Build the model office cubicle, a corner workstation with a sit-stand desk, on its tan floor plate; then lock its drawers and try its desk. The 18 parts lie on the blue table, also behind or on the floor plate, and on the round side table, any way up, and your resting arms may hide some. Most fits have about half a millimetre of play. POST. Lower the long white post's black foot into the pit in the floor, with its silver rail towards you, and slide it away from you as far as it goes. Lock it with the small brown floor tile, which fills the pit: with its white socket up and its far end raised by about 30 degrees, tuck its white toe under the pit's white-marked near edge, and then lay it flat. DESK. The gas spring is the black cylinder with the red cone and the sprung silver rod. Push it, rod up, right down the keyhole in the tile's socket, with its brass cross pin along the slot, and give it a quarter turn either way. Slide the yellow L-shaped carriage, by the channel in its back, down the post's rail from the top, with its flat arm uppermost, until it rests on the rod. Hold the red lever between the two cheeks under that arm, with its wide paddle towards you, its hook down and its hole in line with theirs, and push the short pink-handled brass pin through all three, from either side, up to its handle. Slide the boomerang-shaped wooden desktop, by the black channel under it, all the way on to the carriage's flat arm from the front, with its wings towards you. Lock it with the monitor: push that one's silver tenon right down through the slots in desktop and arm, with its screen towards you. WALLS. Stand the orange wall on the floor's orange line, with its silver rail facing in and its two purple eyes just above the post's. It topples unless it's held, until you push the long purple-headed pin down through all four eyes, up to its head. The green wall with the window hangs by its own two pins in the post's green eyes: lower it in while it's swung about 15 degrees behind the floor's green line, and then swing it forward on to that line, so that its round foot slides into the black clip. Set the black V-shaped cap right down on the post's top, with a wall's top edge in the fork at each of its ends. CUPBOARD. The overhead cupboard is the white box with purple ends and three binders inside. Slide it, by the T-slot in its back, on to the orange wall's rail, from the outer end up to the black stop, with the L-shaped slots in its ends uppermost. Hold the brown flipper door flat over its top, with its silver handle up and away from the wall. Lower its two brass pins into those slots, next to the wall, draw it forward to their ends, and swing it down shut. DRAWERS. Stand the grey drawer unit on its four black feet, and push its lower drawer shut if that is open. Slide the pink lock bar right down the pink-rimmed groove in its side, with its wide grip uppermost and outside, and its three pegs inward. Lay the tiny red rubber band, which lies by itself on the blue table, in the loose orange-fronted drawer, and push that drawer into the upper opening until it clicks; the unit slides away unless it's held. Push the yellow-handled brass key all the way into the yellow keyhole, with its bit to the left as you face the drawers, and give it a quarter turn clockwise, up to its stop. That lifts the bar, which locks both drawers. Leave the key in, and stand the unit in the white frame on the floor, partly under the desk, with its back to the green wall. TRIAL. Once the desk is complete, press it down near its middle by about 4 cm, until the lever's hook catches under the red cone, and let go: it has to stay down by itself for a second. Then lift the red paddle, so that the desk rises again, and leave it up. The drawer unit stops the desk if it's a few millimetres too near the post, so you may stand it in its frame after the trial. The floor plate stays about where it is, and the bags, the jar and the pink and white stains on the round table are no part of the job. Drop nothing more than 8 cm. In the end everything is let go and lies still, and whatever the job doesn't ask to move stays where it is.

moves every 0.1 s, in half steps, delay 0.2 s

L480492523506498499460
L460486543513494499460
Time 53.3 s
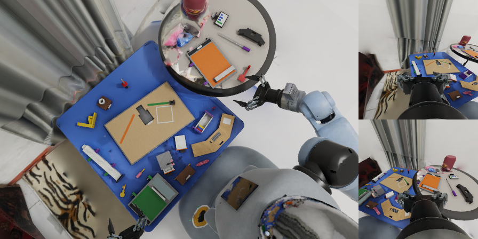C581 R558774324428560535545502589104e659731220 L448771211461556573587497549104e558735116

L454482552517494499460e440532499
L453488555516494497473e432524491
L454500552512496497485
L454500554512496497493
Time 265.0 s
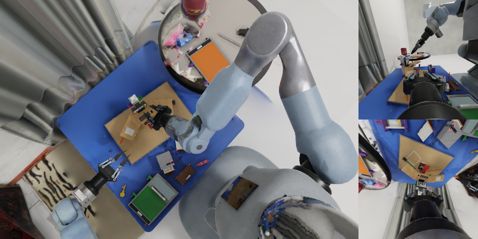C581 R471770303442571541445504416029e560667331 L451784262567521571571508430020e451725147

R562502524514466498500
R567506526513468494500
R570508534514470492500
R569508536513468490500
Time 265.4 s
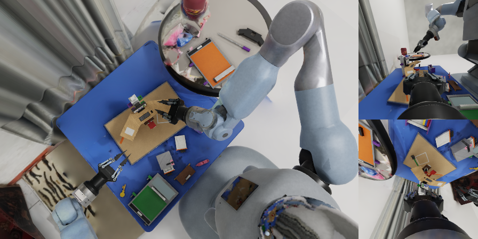C581 R481770307432566532469513406029e576660335 L451784262567521571571508430020e451725147

R545506526507482492500e571484501
R545506530507486490500e569488497
R553508529508476488500
R549506535507484490500
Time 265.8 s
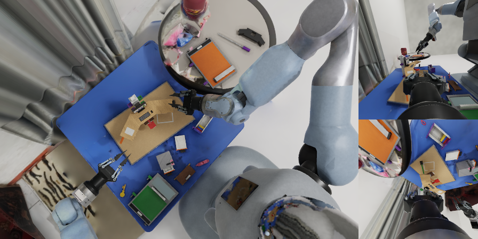C581 R492771312431568523489521403029e592654335 L451784262567521571571508430020e451725147

R547506536507484490500
R556510536509478485500
R551508540507486486500
R549506539507486486500
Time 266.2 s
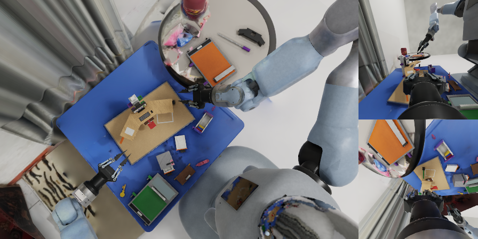C581 R501772315432572516504525403029e603650333 L451784262567521571571508430020e451725147

R556510540507480481500
R549508539506486484500
R549506544505488482500e523478483
R559512541505484478500e517476484
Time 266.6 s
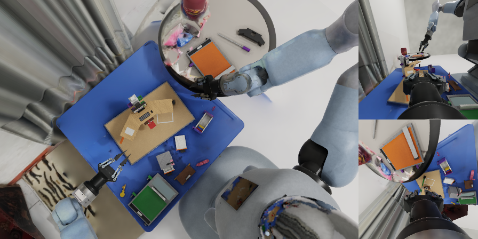C581 R513775322440580509523528407029e611642328 L451784262567521571571508430020e451725147

R545506541505488482500
R548508537503488479500
R556510540504486474500
R542508538504492480500e502492495
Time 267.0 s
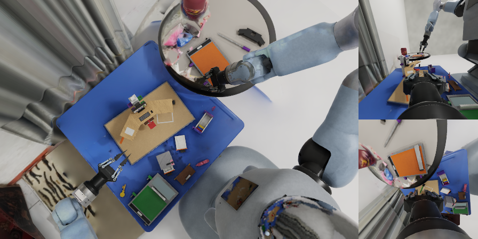C581 R523777328452587505537525410029e613638325 L451784262567521571571508430020e451725147

R543508537503492479500e498496496
R548508533501490473500
R535504532504492480500
R530504528502494481500
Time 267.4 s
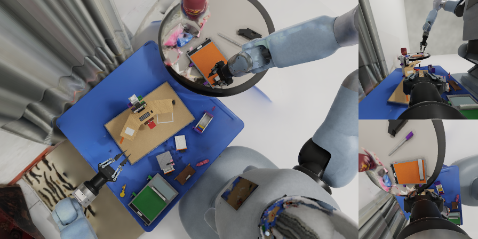C581 R534779334467594502548519414029e610635324 L451784262567521571571508430020e451725147

R535508519499496478500e484502503
R527504525500496480500e487506506
R519504518500498487500
R516502517500498487500
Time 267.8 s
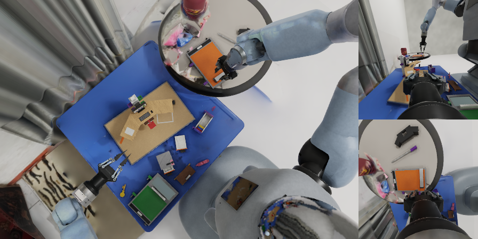C581 R541780338481598501555511417029e605632323 L451784262567521571571508430020e451725147

R516502510500498487500
R512502512501498488500e489506505
R512502508499498489500e494508507
R509502509498500490500
